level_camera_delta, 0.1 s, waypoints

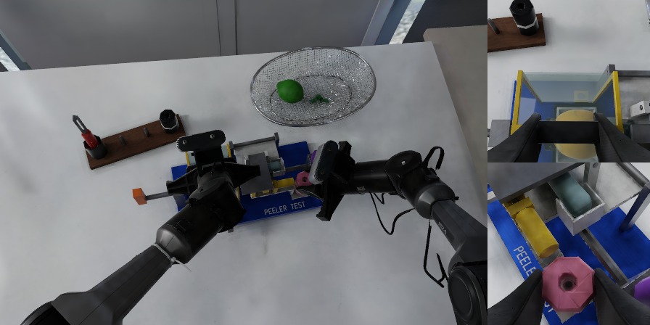R 130 791 310, -65 72 25, 35 -1 94, 36. L -62 729 313, -13 79 60, 98 1 21, 40. Camera 893, 0 91 41, 100 0 0

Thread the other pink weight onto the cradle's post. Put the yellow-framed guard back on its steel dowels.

R499501500500499500464 L500502500499500500460
